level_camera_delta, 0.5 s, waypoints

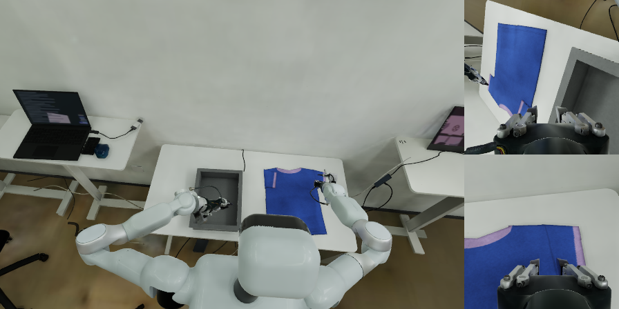R 544 1400 747, 4 76 64, 98 9 -17, 29. L 14 1251 528, 65 71 28, -68 70 -19, 30. Camera 1452, 2 83 56, 100 -2 0

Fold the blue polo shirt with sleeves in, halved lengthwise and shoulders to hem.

R558503495502502489501 L500500500
